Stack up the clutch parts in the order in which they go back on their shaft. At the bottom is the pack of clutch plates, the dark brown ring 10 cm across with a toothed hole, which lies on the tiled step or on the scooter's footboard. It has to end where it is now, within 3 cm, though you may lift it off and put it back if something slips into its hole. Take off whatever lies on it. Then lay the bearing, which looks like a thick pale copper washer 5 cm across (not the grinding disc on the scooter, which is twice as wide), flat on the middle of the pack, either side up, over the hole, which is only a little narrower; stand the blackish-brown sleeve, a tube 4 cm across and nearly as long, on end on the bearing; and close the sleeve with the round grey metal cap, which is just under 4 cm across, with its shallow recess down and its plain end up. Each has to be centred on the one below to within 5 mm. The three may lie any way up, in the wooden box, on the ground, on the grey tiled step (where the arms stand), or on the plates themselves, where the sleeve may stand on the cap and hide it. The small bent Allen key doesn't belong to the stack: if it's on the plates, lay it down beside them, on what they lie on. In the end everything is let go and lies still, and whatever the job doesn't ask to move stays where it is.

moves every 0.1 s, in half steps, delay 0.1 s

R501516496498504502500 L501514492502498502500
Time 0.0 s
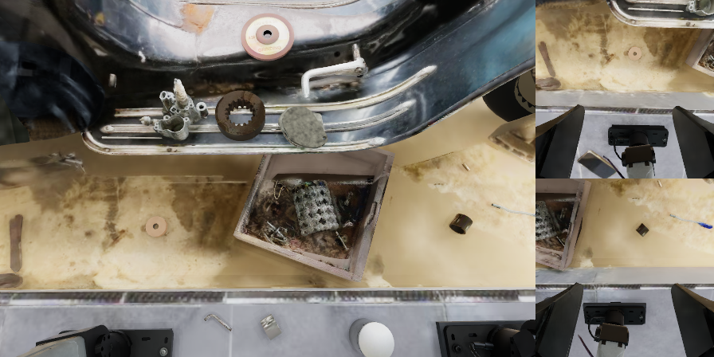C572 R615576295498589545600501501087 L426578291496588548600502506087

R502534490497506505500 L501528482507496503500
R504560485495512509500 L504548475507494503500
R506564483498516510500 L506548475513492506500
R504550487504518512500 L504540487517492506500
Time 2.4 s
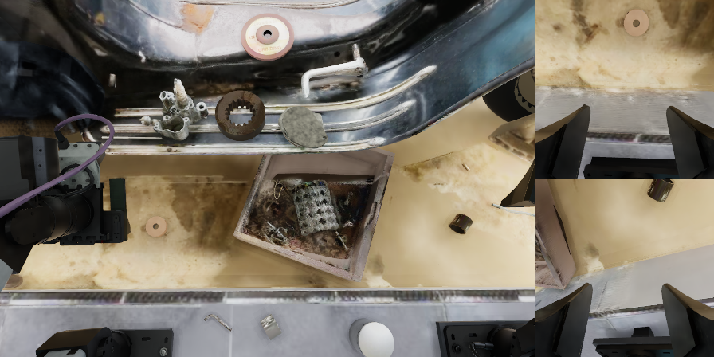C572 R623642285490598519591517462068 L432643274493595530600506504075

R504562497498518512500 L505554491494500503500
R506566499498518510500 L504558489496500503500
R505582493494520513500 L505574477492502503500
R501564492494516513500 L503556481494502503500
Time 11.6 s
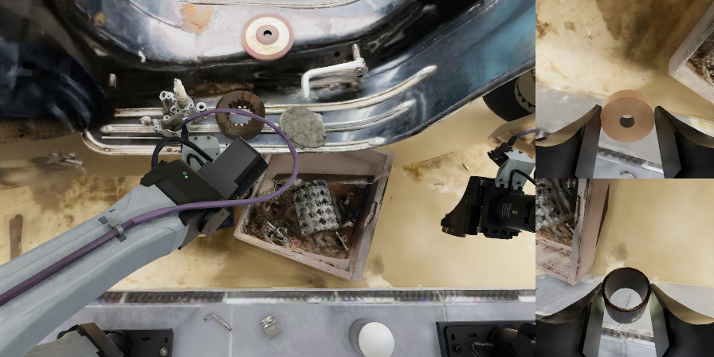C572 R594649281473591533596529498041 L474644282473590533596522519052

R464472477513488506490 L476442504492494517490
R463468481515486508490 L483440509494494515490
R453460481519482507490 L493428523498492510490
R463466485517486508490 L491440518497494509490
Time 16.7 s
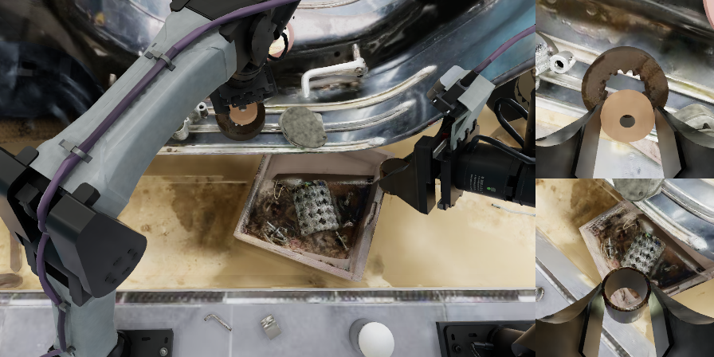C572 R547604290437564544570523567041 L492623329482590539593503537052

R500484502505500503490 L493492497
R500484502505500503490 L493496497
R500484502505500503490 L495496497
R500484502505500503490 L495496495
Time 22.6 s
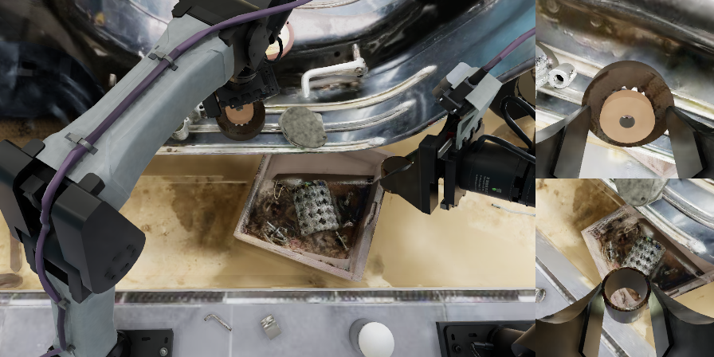C572 R546602290436562545570523568041 L490627332480590540592503540074

hold
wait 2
L499488492496500503500
L498474484494500503500
R489500510504500501490 L499444478
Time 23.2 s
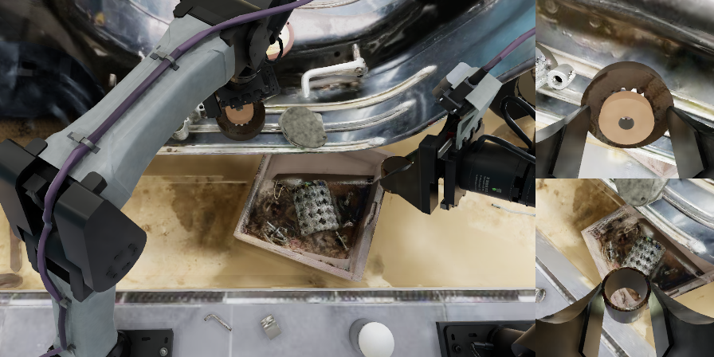C572 R546602290436562545570523568041 L490628332480590539592503540075

R479498519509500503490 L495422466494500503500
R477498522509502503490 L494432462493502505500
R462504532511502504490 L483436454493502505500
R452506542515504506490 L470440448491502505500
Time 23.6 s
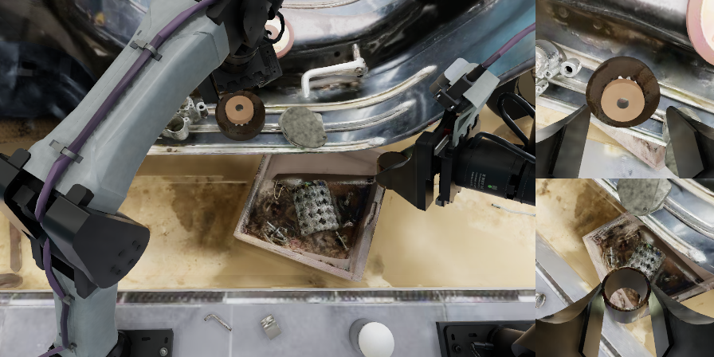C572 R545601291434559546569522569041 L491617333481589542591500541075

R445506553519504505490 L466430447493502505500
R436506560522506509490 L453414444
R431504565524506511490 L438412441498504498500
R425500568526506512490 L421414435
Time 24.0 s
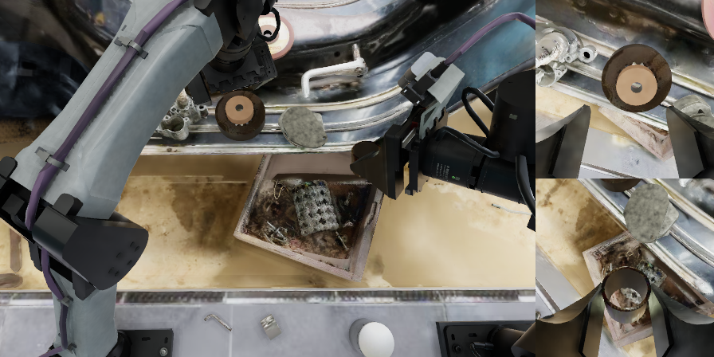C572 R535602296431554549566518573041 L487611328479590539591503541075

R445494553520508511490 L435430445
R444486555522508513490 L441440442
R438480560524506515490 L446450435496508501500
R425484568526506514490 L436448425496508499500
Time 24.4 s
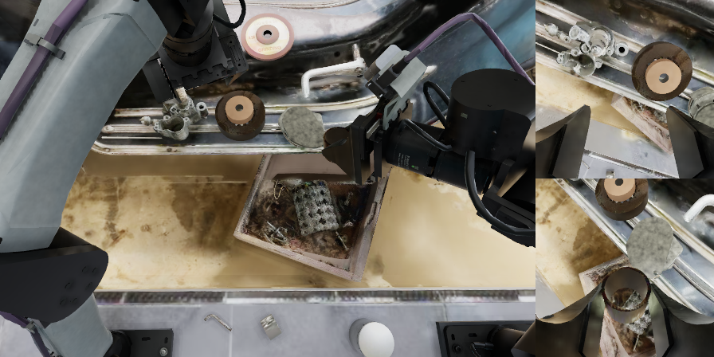C572 R526603303428546552564515575041 L477603323479590539590503542075

R445492551520506511490 L449448441500506498500
R447484550520506511490 L449444445503506495500
R443474553524506513490 L451452443501508496500
R429468563526504514490 L443456434499508494500
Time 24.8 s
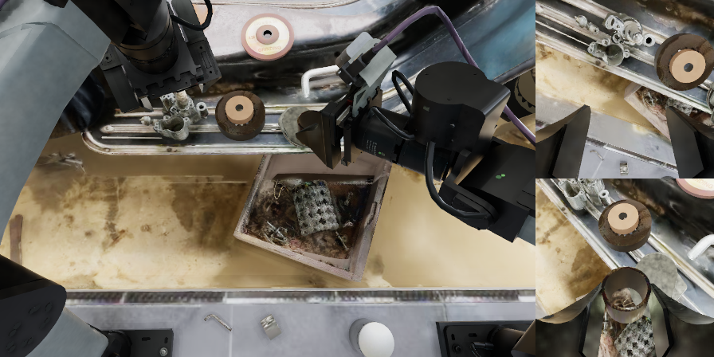C572 R516603309425537555563512577041 L469598316479590539590503543075

R447482548522504509490 L458458448501508494500
R448482546520506509490 L462458451503508493500
R445478549522506509490 L465466453503510493500
R430472557526504512490 L456470450503510491500
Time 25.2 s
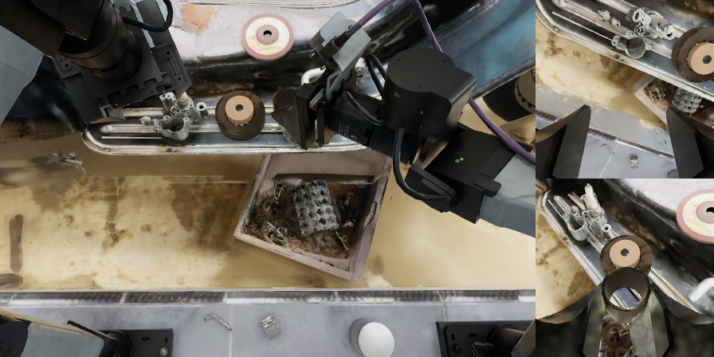C572 R507599316423528557561508579041 L462594311480590539590501543075

R448484544520504509490 L468468460505508491500
R448496544520506509490 L475464467509510491500
R443500549522506511490 L479468471509510491500
R433500553524506513490 L477472471507510491500
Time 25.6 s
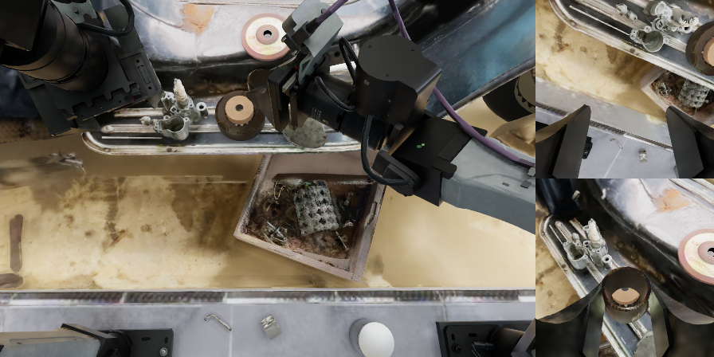C572 R498596322421518558560503580041 L455592306483591539591499542075

R449534540517506508490 L478470473509510491500
R472554527513506504490 L484472476511510490500
R487554518508508501490 L493476479509510493500
R496554513504508499490 L500478484509510493500
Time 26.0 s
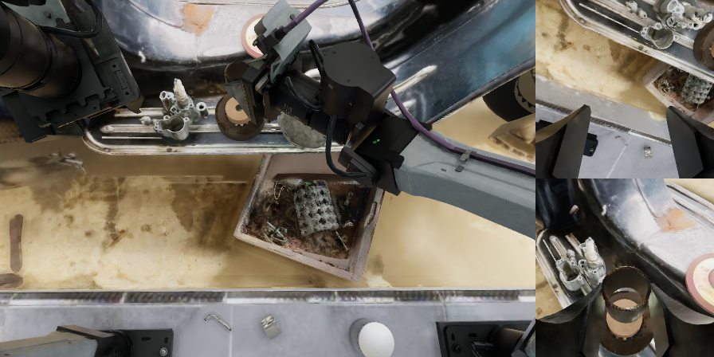C572 R490599326419511558559500581041 L451591304485591539591497542075

R501558508502508498490 L504480489509510495500
R503564504500506498490 L504480489507508495500
R505566503497506496490 L504480489507506495500
R506574501495506493490 L504478489509506495500
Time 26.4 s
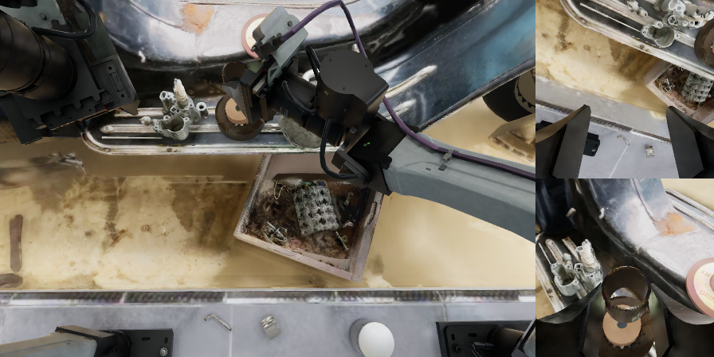C572 R489602328419507559559498581041 L451590303486591539591497541075

R508570501495506493490 L502478490510506497500
R508568499495506493490 L502478490510506497500
R506558499495506495490 L502478490510506497500
R502550498495504497490 L504478489509506495500
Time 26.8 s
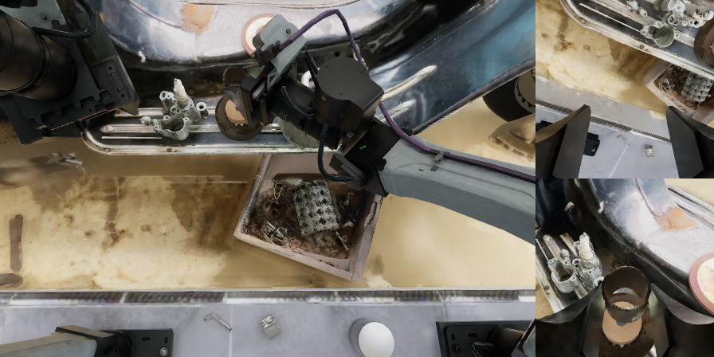C572 R489604328419507559559498581041 L451590303486591539591497541075

R500540498 L504478489509506495500
R498538498497502496490 L503482491508504497500
R497540496 L503488493506504497500
R500540498 L503490495504504497500
